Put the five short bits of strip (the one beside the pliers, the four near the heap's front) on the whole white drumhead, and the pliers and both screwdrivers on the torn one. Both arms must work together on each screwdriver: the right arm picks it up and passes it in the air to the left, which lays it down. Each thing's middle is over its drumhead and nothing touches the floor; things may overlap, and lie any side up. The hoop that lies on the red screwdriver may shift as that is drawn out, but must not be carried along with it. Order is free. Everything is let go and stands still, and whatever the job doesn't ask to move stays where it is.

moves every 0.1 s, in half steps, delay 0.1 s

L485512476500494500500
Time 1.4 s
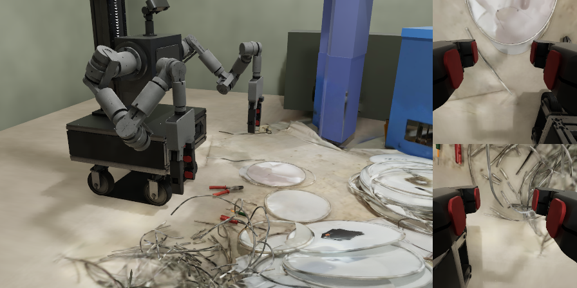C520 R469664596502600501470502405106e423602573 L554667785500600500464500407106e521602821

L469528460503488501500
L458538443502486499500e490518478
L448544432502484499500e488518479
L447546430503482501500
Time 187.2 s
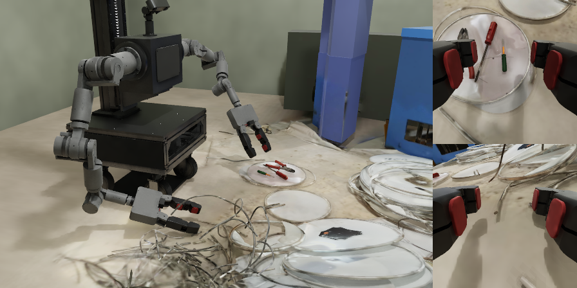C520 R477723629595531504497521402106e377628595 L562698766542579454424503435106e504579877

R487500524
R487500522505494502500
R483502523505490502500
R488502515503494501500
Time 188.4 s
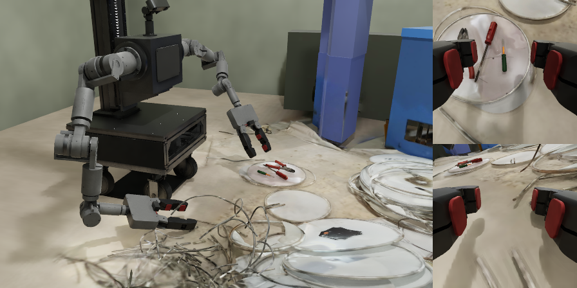C520 R468723635585532542538520410106e384621581 L562698766542579454424503435106e504579877

R490502520503502501500
R492502518
R493504517501504504500
R493504515
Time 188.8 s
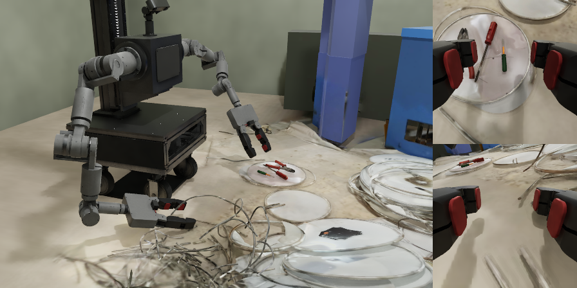C520 R466723639585533541536520409106e383621582 L562698766542579454424503435106e504579877

R492502513
R493504511
R493504511503502501500
R493502511
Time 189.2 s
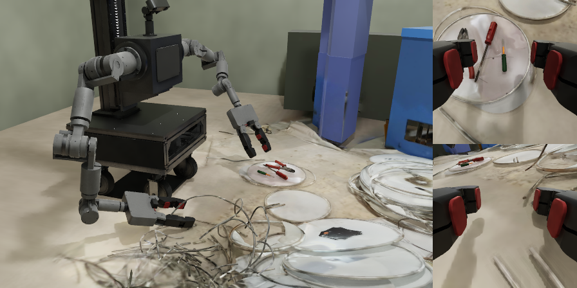C520 R466723641586533540535520409106e383621582 L562698766542579454424503435106e504579877

R495502510
R496504508
R494504508
R494502508
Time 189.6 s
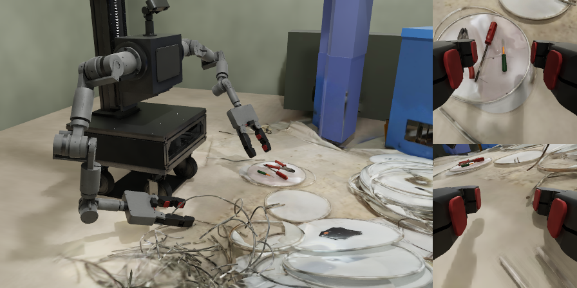C520 R465723642586532540535520408106e382622583 L562698766542579454424503435106e504579877

R494502508
R496504506503502501500
R496504506
R496504508
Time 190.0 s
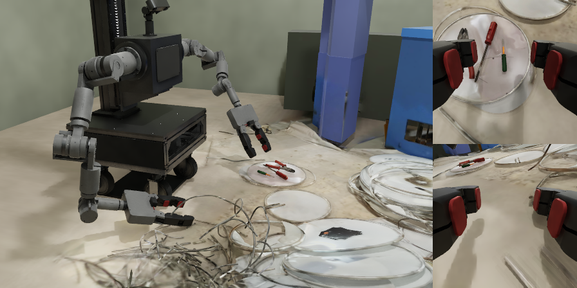C520 R465723644586532539534521408106e382623584 L562698766542579454424503435106e504579877

R496504506
R496502506
R496502506
R496504506
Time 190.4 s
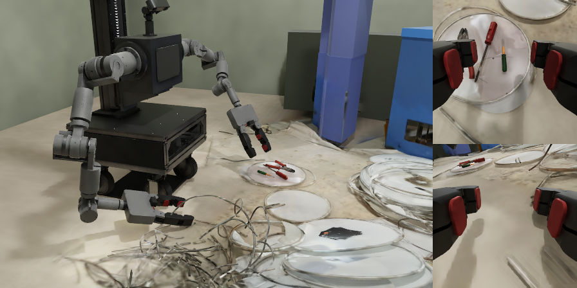C520 R464723644586532539534520408106e381623585 L562698766542579454424503435106e504579877

R496504506503502503500
R494504506
R494504506
R496504506
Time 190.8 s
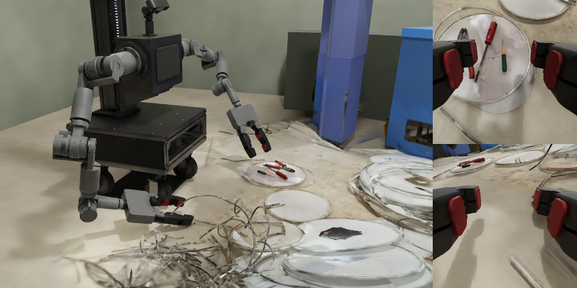C520 R464723645586532539534521408106e381623585 L562698766542579454424503435106e504579877

R497504503
R497504503
R497504503
R496504501
R500500500500500500500
hold
R498500501
R497498499
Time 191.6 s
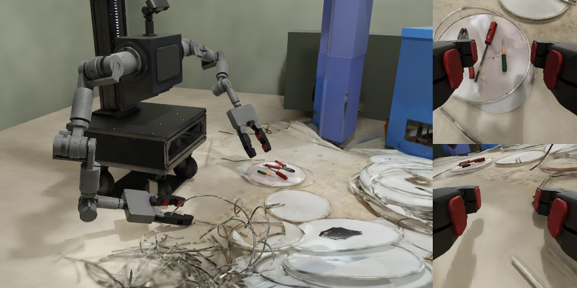C520 R464723646586532539534520408106e381623585 L562698766542579454424503435106e504579877

hold
hold
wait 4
R503492501
R505486502501500497500
